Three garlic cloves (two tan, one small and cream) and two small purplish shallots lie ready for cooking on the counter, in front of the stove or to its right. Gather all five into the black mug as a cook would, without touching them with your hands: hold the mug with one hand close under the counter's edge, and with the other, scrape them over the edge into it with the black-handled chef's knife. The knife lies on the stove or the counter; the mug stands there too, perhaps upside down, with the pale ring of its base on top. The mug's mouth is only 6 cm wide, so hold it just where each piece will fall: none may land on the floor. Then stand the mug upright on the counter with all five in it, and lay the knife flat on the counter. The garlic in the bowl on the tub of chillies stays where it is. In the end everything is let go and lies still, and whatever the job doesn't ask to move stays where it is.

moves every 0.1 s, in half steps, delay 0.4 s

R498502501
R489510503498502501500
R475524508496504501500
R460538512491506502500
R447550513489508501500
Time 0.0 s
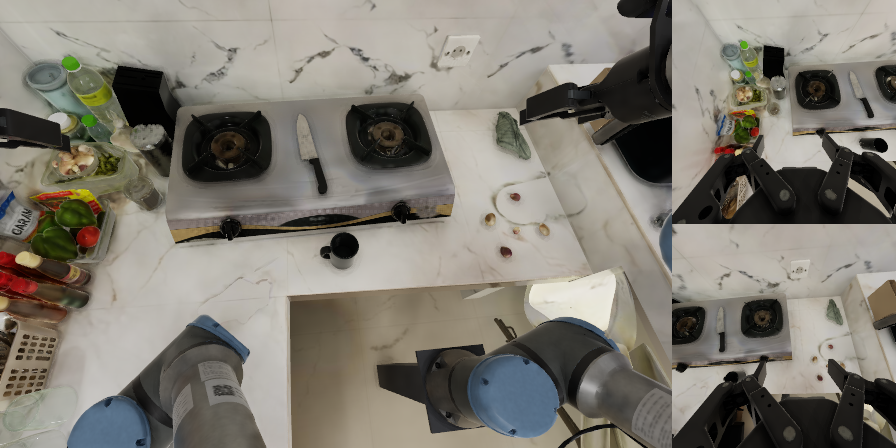C565 R585582334496587549600501508087 L404585316495588547600501508087

R434560514489512503500
R425572511487514501500
R416578507487514501500
R409584501488516499500
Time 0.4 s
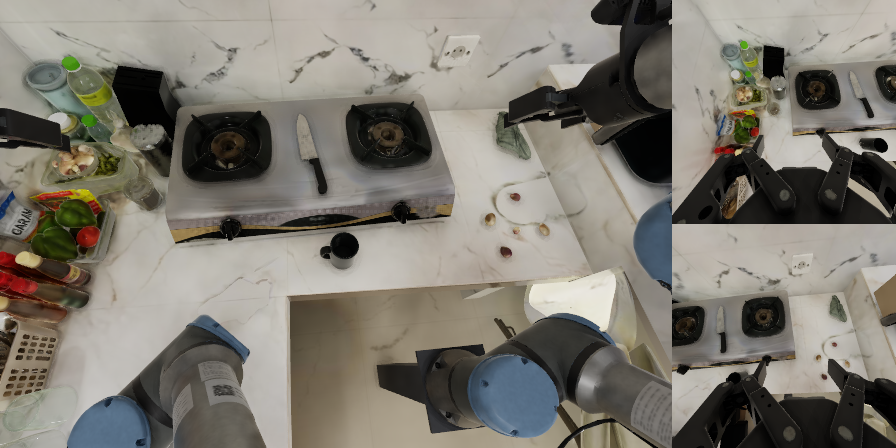C565 R580587336496588547600502505087 L404585316495588547600501508087

R402590495488516497500
R397594490491518496500
R396596479493518494500
R398596471496520493500
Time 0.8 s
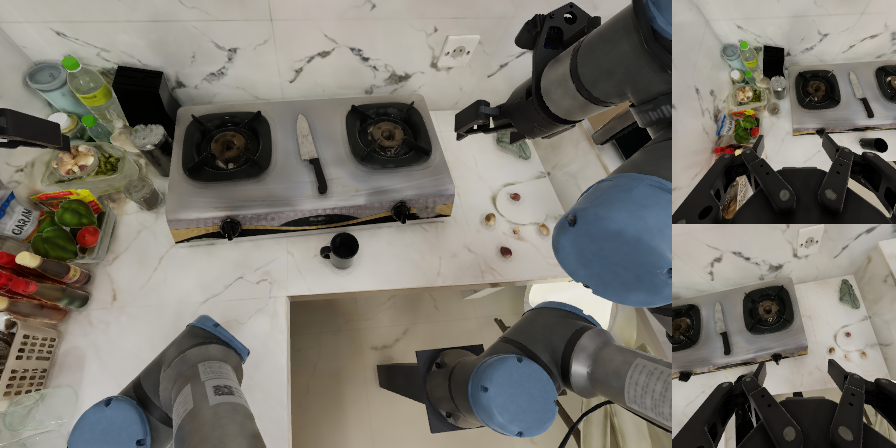C565 R566599337499592540600503497087 L404585316495588547600501508087

R400594464499518489500
R404592456503518490500
R410592450507516489500
R417588445510516492500
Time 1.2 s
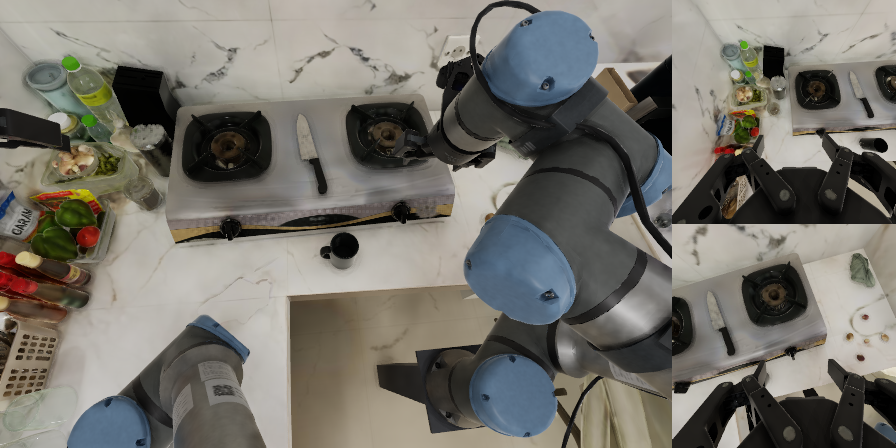C565 R548616335505594535599500485087 L404585316495588547600501508087

R423582445512514493500
R432576443514514493500
R440570443516512494500
R448564445518510496500
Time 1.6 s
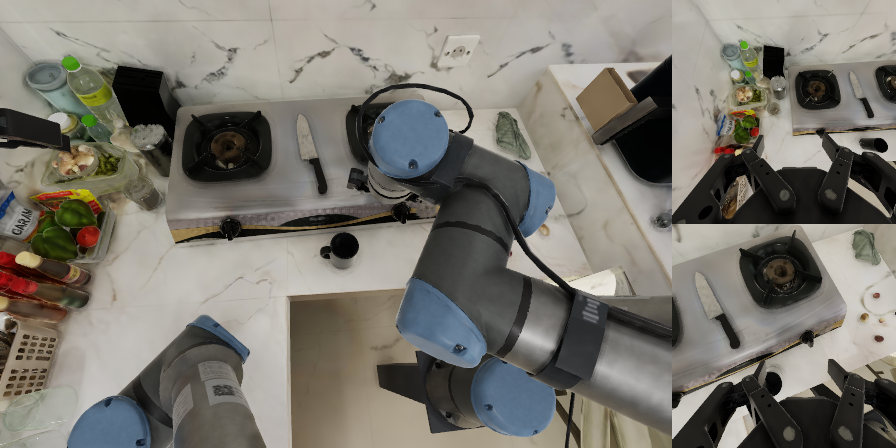C565 R531633327515592535596494474087 L404585316495588547600501508087

R456558447517508498500
R463550453516506500500
R470542457516506500500
R474534464514504502500
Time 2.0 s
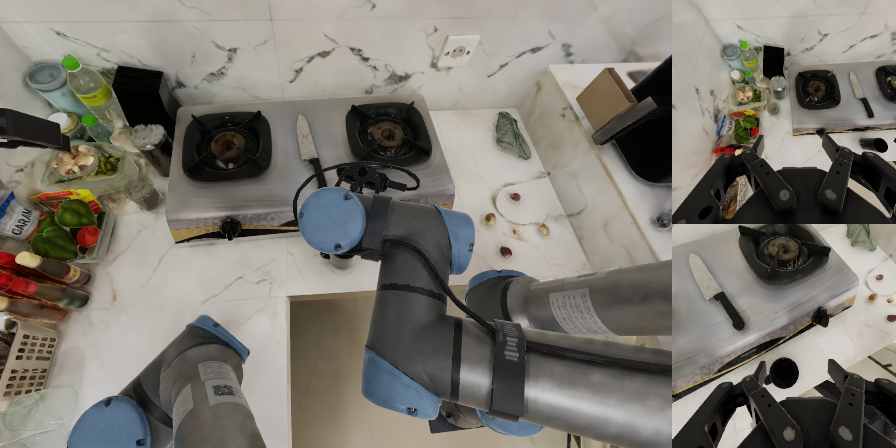C565 R519646317522588542594493466087 L404585316495588547600501508087

R480528472512502501500
R487520480508502502500
R493512488
R497504495
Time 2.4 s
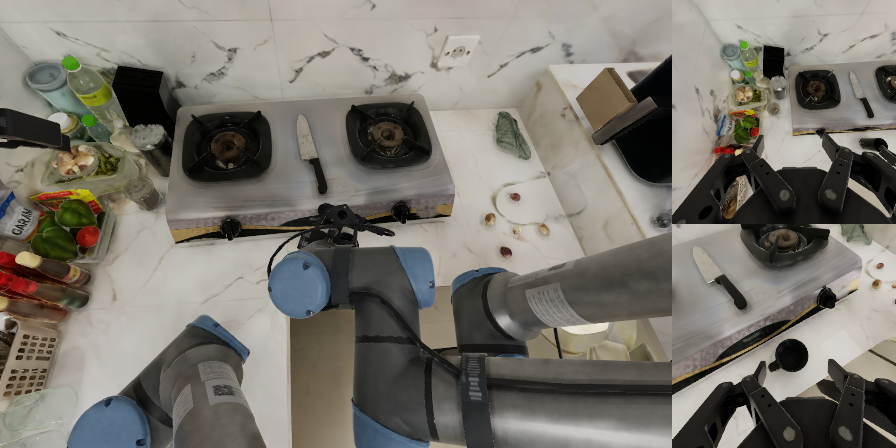C565 R512655308524583550592497461087 L404585316495588547600501508087

hold
hold
hold
hold
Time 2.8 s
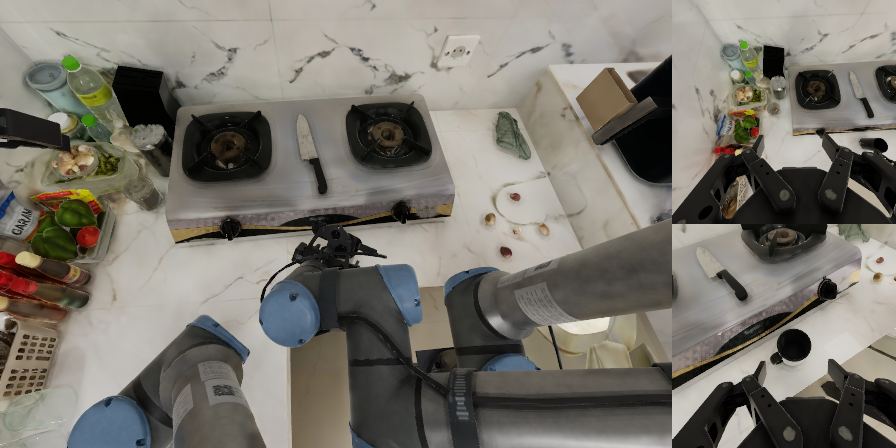C565 R510658305523581553592500460087 L404585316495588547600501508087

L501502504
L507506514497500497500
L514514533494498492500
L526524552490496489500
L538534570487496488500
L556546585485494488500
L574558598483494487500
L598570606482492489500
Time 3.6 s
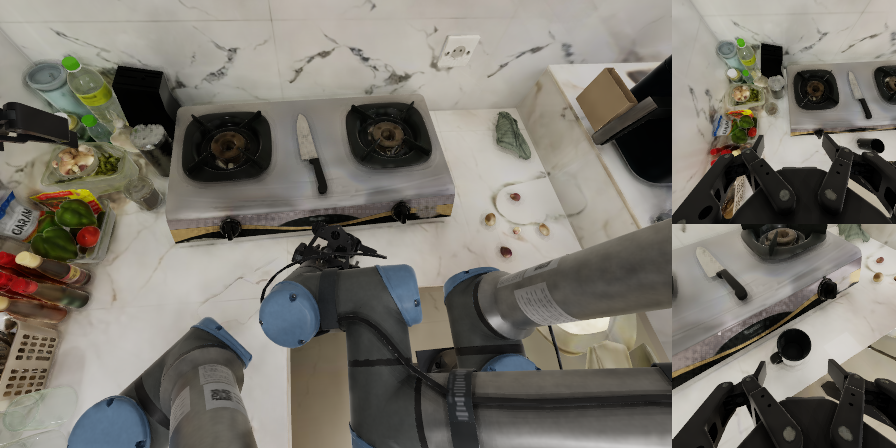C565 R510658305523581553592500460087 L406587320498589545600498509087

L621580608479492493500
L646592606480492497500
L665602597482492499500
L683610583483492502500
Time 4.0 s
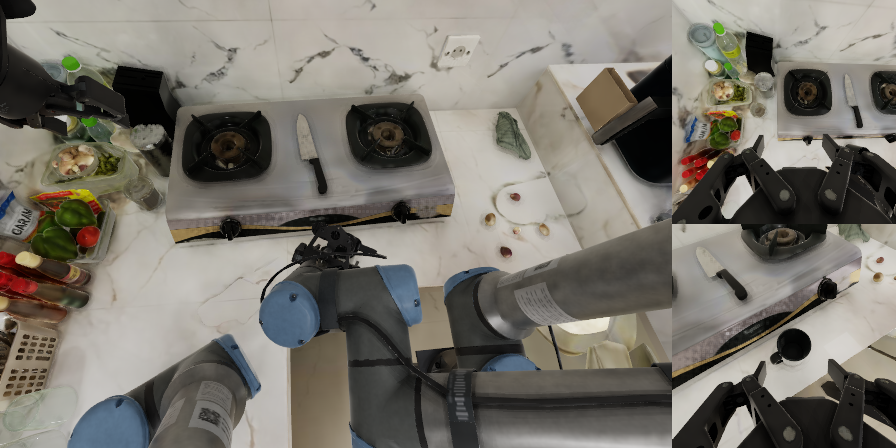C565 R510658305523581553592500460087 L417596335503593536599492513087

L692614565486490505500
L693614544488492507500
L684608525492492508500
L667598511494494507500
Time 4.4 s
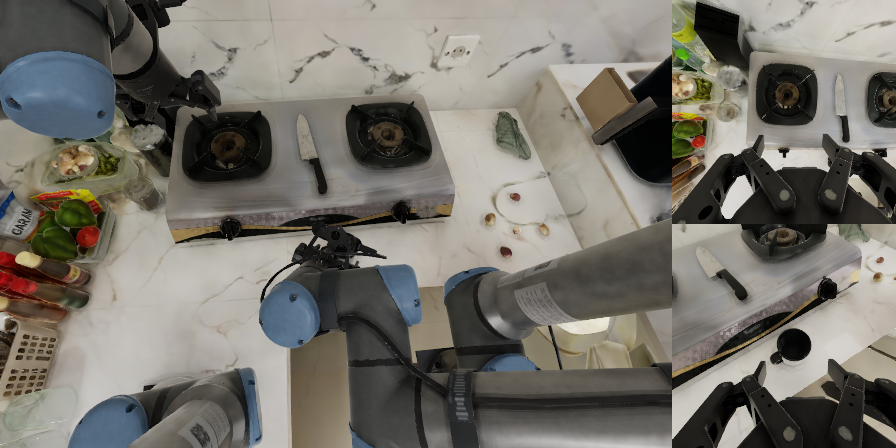C565 R510658305523581553592500460087 L443612354504597525598491519087

L643584498498494508500
L609564493498496506500
L568540493
L529518499
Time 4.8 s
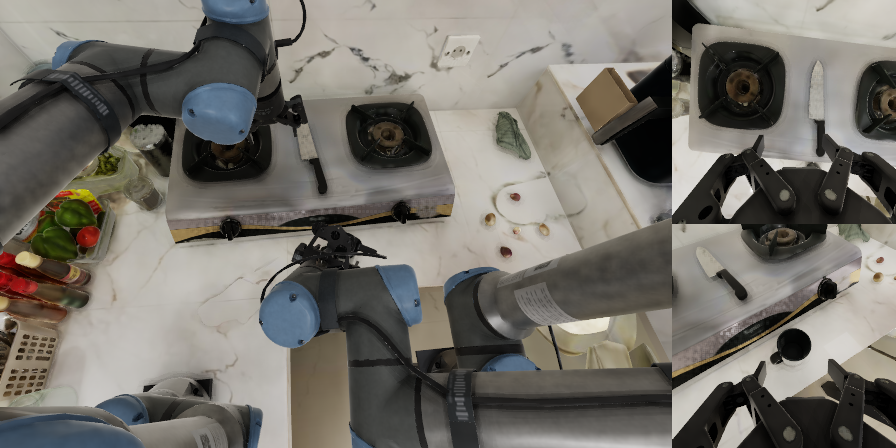C565 R510658305523581553592500460087 L477632361499598518597497525087

L506506500
hold
hold
hold
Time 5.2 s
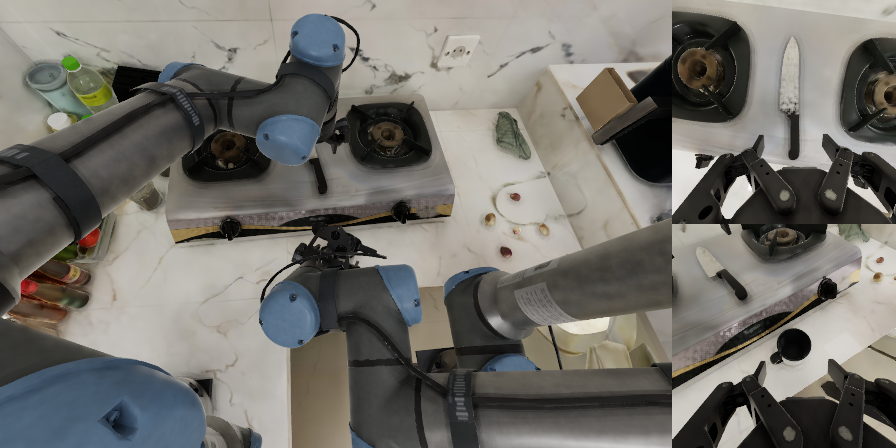C565 R510658305523581553592500460087 L495643360495599517596500527087

hold
R501508504502508501500 L499508502500500500460
R501514511502518501500 L501514504500500500460
R502520515500526500500 L501518504500500500462
R504520518500528500500 L501518504500500500478
R504522518500530500500 L499520504500500500494
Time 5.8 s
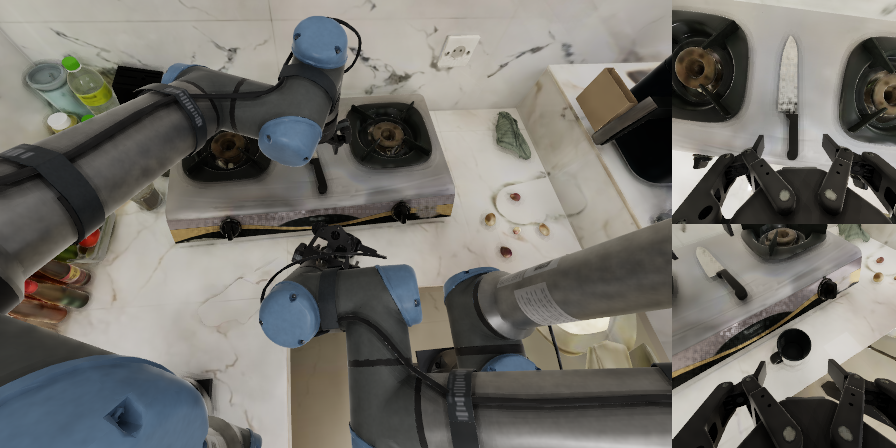C565 R510659305524581553591500459087 L496644360495598517596500527087

R503522519500530500500 L500520506
R503522519500530500500 L499520504
R506522518500528500500 L501520504
R508522517500522500500 L499520504
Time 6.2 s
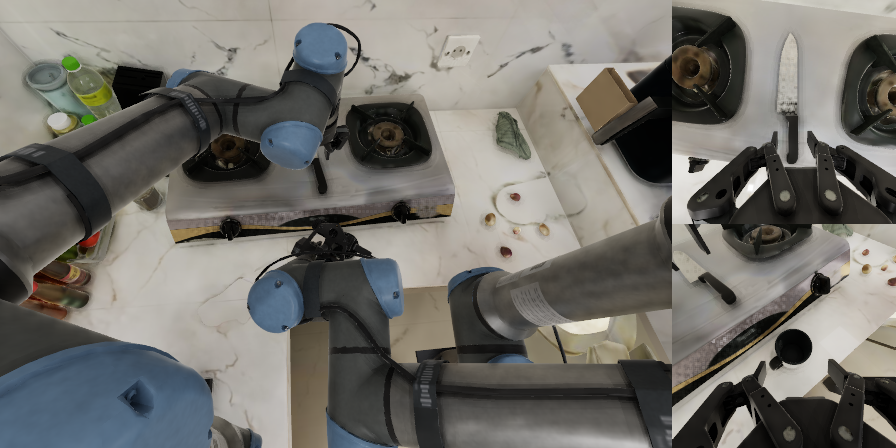C565 R510662307531581550584500446087 L496646361495598517596500527048

R511524515500516500500 L499520504
R511524515500510500500 L499520502
R511524513500510500500 L500520500
R513524514500506500500 L500520500
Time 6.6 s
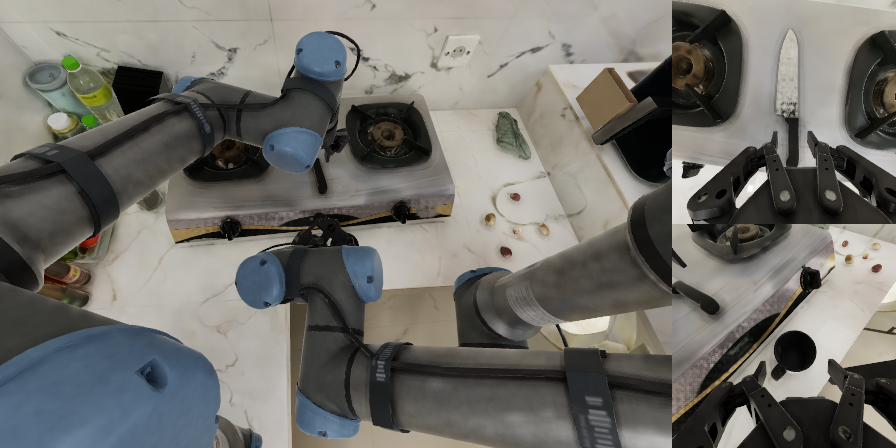C565 R511666310540581543574500432087 L496650362495598517596500527048

R513524512 L500520500
R513522514 L500518500
R513522514 L500516500
R512518511 L500512500
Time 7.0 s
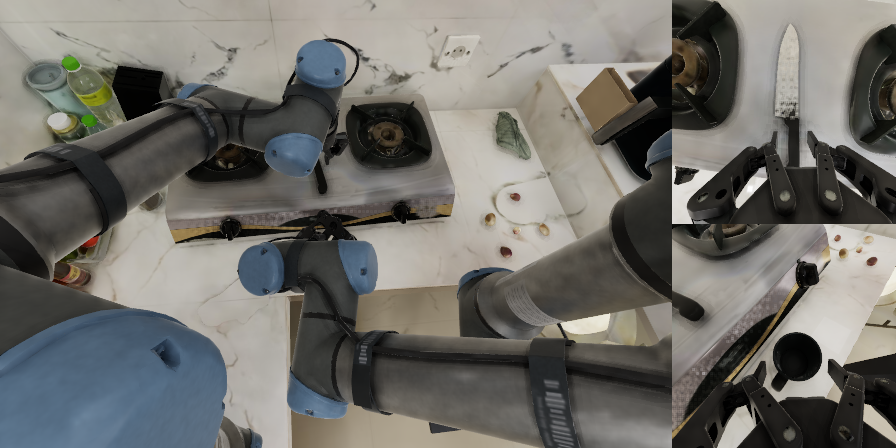C565 R513671313543581540569500427087 L496653362495598517596500527048

R510516509 L500512500
R507508506500502500460 L500508500500502500460
R503504503500502500460 L500504500500502500460
R502500501500502500460 L500502500500502500460
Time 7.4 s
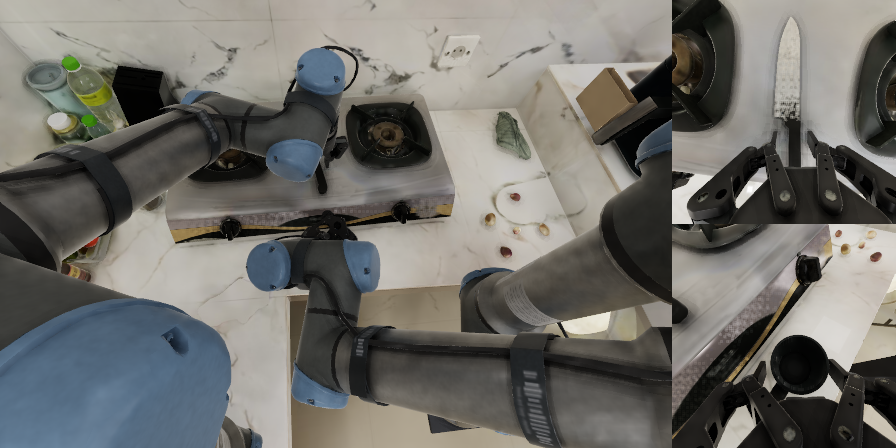C565 R515675315543581540568500427087 L496656362495598517596500527048

R500498500500500500460 L500500500500500500470
R500498500500500500460 L500502500500500500473
R499498502500500500460 L500502500500500500473
R499498502500500500460 L500502500500500500473
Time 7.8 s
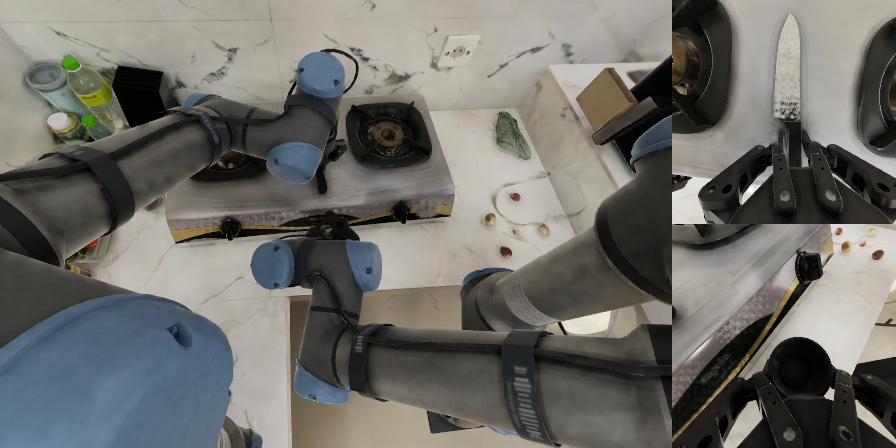C565 R516676315543581540568500426070 L496657362495598517596500526028

hold
hold
hold
hold
